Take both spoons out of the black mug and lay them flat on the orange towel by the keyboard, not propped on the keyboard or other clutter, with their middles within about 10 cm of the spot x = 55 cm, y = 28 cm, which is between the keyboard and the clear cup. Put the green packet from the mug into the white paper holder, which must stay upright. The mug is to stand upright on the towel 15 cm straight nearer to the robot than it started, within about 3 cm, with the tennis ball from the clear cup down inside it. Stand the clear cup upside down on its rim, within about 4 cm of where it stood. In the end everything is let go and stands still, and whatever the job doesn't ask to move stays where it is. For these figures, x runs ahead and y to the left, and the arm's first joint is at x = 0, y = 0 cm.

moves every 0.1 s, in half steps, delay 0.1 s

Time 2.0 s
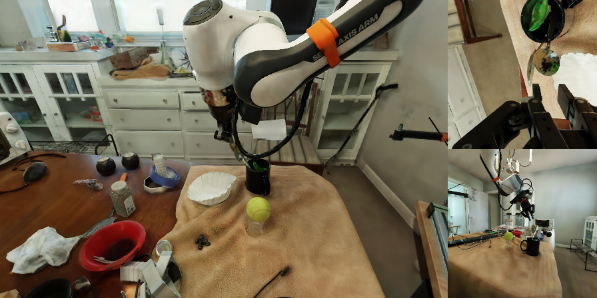C531 R506576391515587546470549418025e606479331

R494484513506504495500
R497486510506504495500
R498490508505502497500
R496494507
R499496504
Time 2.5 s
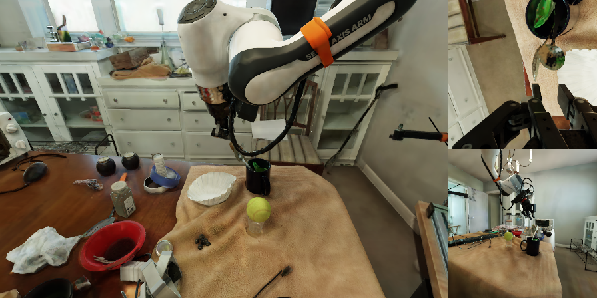C531 R505574392516586548470550419025e605480331

R499498502
R499500502
hold
hold
hold
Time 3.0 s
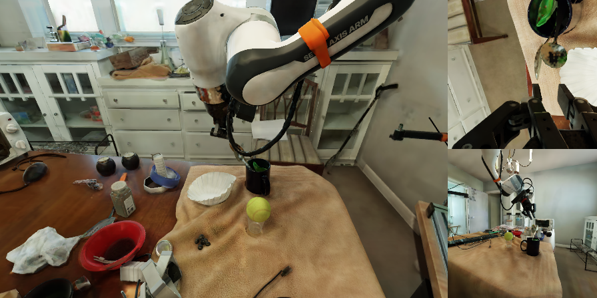C531 R504574393516586549470551420025e604481331

hold
R503504503
R505508506
R511526520501500504500
R515542534500500506500
R517558541500498508500
R517568542498498508500
R514568536498498508500
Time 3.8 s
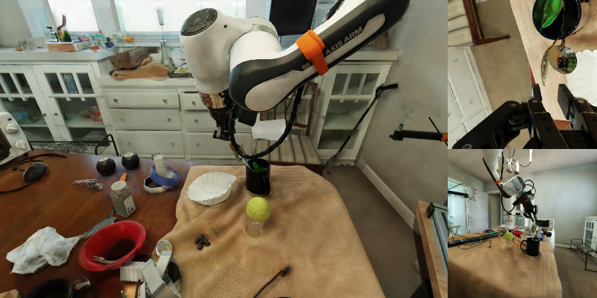C531 R507580398517585549469552421025e603482332

R510562530498498506500
R504546520498496506500
R501532511498496506500
R501518504498496506500
R499510502498498508500
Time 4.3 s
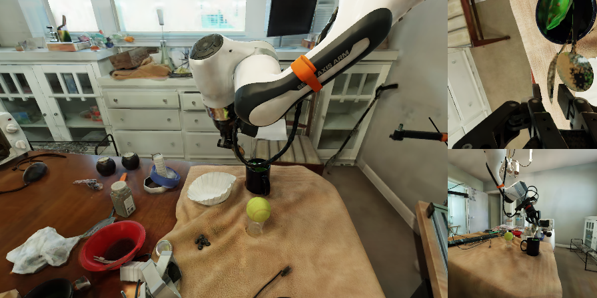C531 R508587403517585550469552421025e601484334

R500506500498498508474
R500506500498498508474
R500506500496496505477
R502506501496496505488
R502504499496496505494
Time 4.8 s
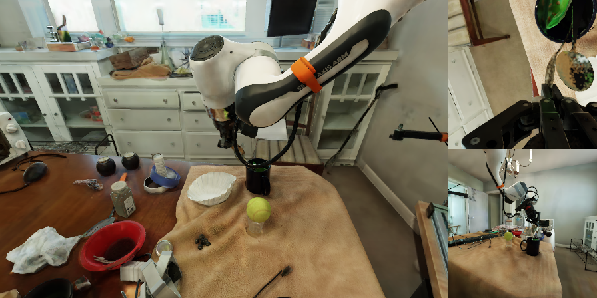C531 R508588403516585550468552421006e601484335

R503504497497496503494
R502504494497498503494
R502504494
R500504494
R500504494
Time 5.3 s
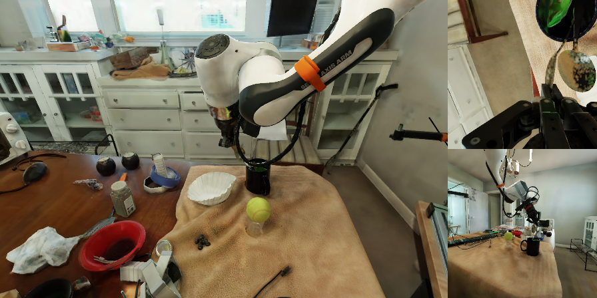C531 R508588404514586549468551420005e603483335

R500504494
R500504494
R502504494
R501504496
R501504496
R501504496
R501496496
R499490498
R490458497
R482426497
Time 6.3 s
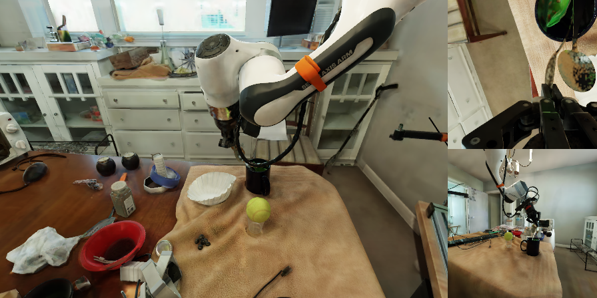C531 R508588403513586549468550420005e603483335

R472388496
R466356501
R461336505
R458330508
R457348498503490488494
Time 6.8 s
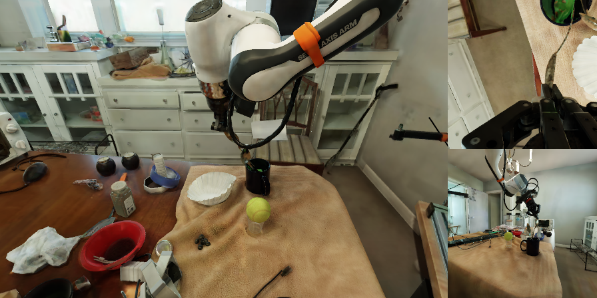C531 R502569401511587548467549419005e604482333

R455368484505480483494
R471424450510458467494
R488470421515440456494
R506508402520426447494
R522524390523416444494
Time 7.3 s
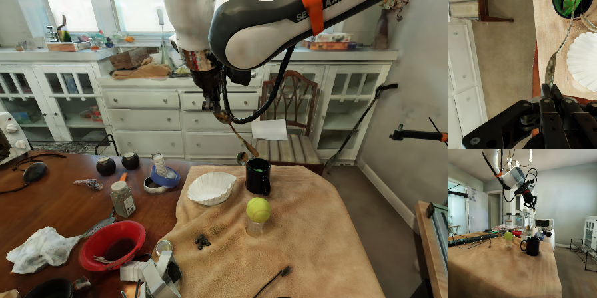C531 R495558390511584554499554416005e604480329

R535526387523412442494
R541520389523408444494
R541518391522406446494
R540518393522406446494
R538518392522406448494
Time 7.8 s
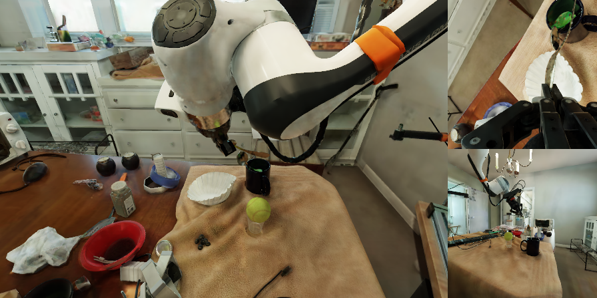C531 R499569367506575566557552436005e607477321

R534520391522406448494
R530520392522406448494
R525520393522406448494
R523522394521406450494
R519524393521406450494
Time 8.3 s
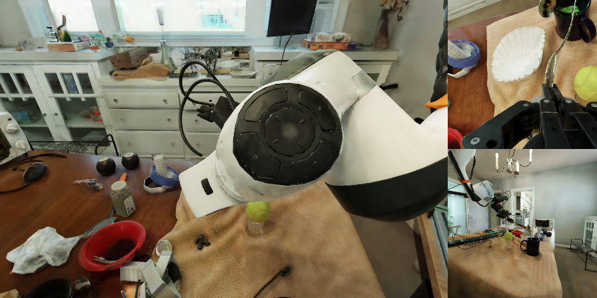C531 R505580342489570571595527488005e612473315

R516544398520410454494
R512564401519414456494
R508590415518424461494
R501610425517432465494
R489614451514452475494
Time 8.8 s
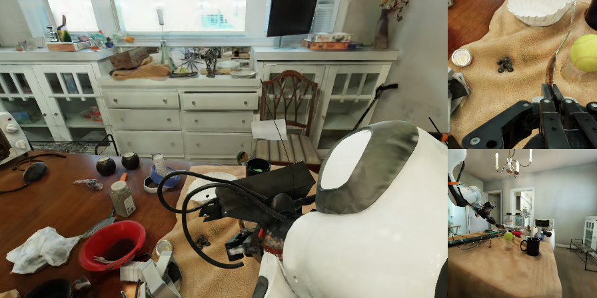C531 R512598318471570565589495546005e612473311

R479612473511468484494
R469580491508484494494
R462550501506492502494
R454516507505498506494
R452494509504500507494
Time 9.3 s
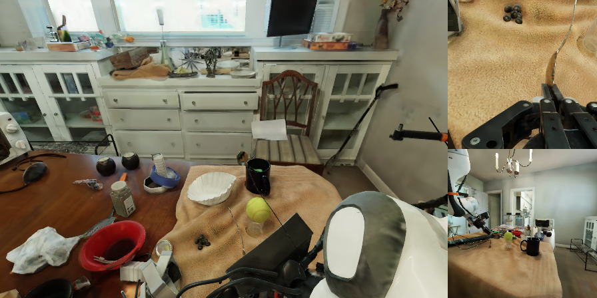C531 R515615314469571563580484557005e603479311

R452484507503500509494
R456482508503500509494
R458482508503500509494
R460484509504500507494
R467486507504500507494
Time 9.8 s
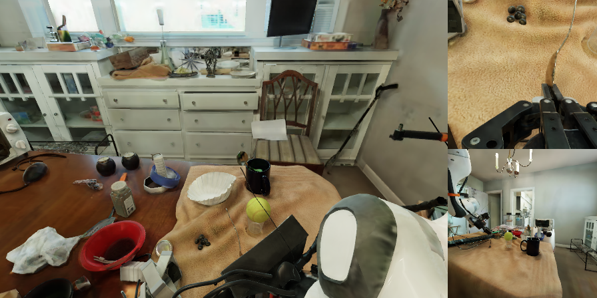C531 R512615314468571563581485557005e602480311

R478494504
R489500503
hold
hold
R503498503
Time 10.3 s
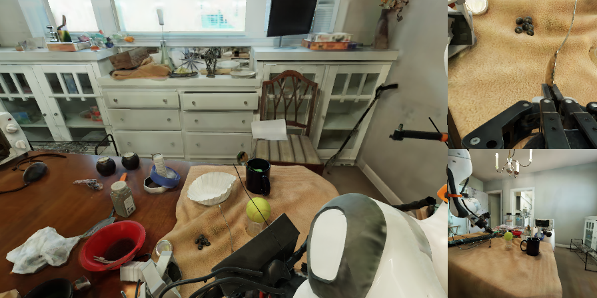C531 R509614314466569563581487558005e601481310

R503496503
R503494503
R503494503
R503494503
R502496501
R502496501
R502496499
R502496499
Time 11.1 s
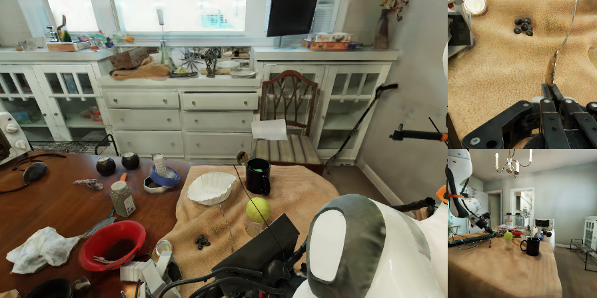C531 R509614315466569564581486557005e600481310

R502496499
R502500499
R502502499498500499494
R502516499496498499494
R502530499492496498494
R501544498490494497494
R502558499488492497494
R502554499487494496494
R502548501488496497494
R502534501488498497494
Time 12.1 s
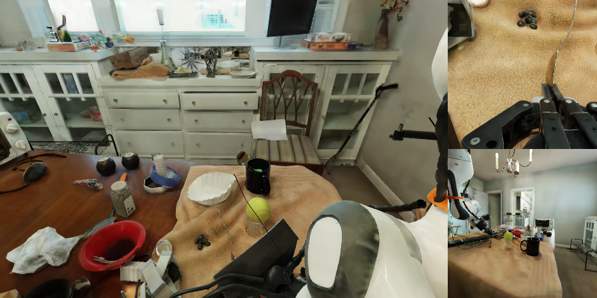C531 R509619315465570562579487560005e599482310

R498524499490498499494
R499518498490498499536
R498516499492498500536
R498516499492498498535
R500518500492498498525
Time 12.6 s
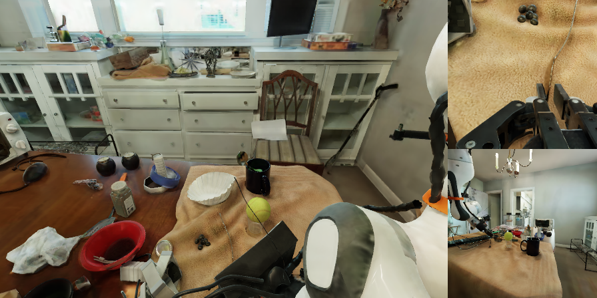C531 R509620315465571561579487560021e598483311

R500516500492498498516
R502514501494498498506
R502508501
R502504499
hold
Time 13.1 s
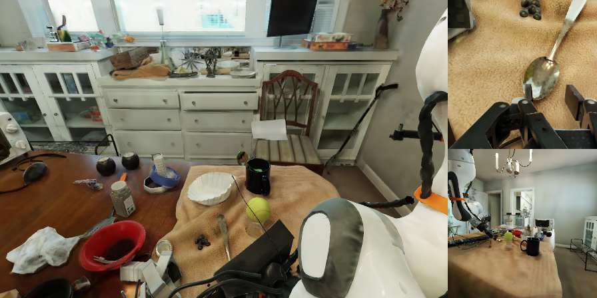C531 R509622315465573558578489561041e598483312

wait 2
R504494495
R504490493
R512468481
R519446470
R525418480495510503500
R530398498490518505500
R528386554478538512484
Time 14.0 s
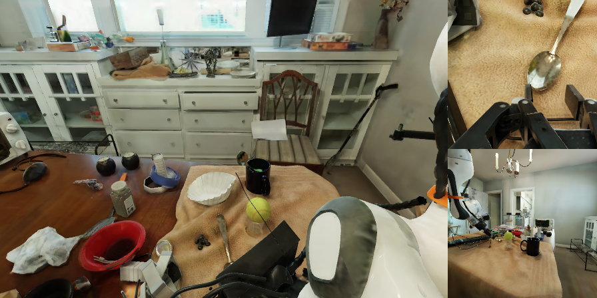C531 R510617311465575557581492559041e602480312

R526386602465554519484
R524390643455566524487
R524394666448574526500
R523398668445578530500
R521400661445578530500
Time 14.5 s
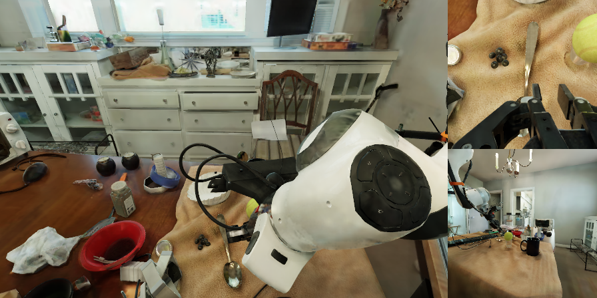C531 R511600332475584549596514525025e616472317

R519402654445578530500
R516404649445576530500
R515412648445576532500
R508418648447576532500
R502440640449572531500
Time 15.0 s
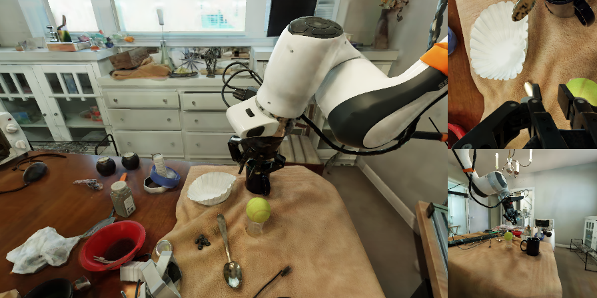C531 R514584364478593529589531466025e627467322

R497462630452566528500
R492482589465546521500
R487496557475530514500
R481504522483514508500
R479506500491504503500
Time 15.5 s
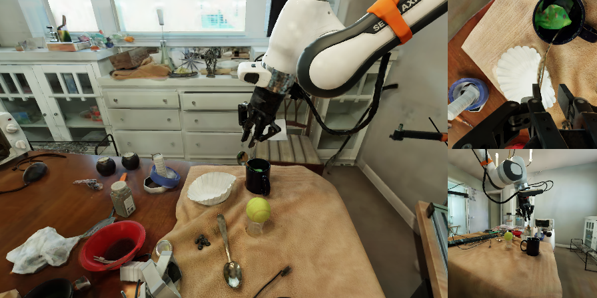C531 R517578385472595516564531430025e629467326

R481502494493500502500
R483500493
R483498493
R485498494
R487498494
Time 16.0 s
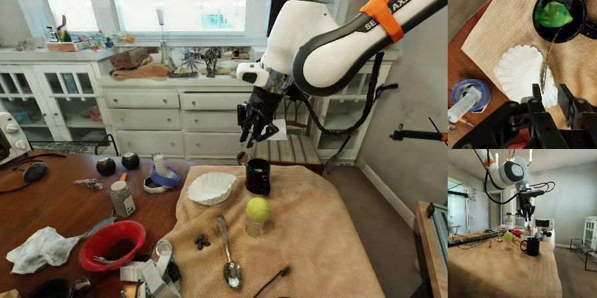C531 R516578386471595514562530427025e628468327

R491500495
R495502494
hold
R503500497
R505498497
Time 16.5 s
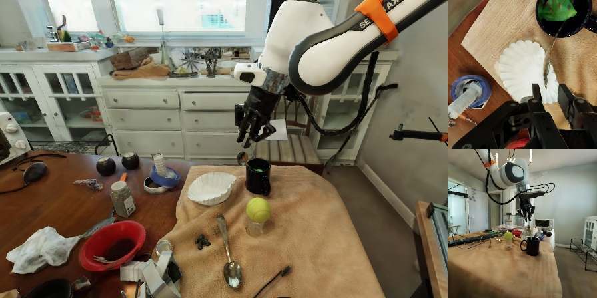C531 R514578385470595513563529428025e627468328

R504498499
R504498499
R504498499
R504498499
hold
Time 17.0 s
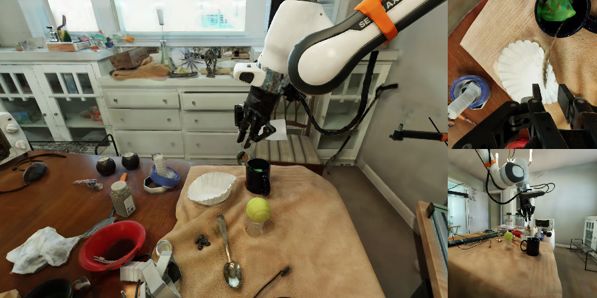C531 R514578385471595512563529428025e627468328

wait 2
R502504501
R501510502499504502500
R498530506497506503500
R497552510496510507500
R490568512496510507500
R485574516500508506500
R483560516501504504500
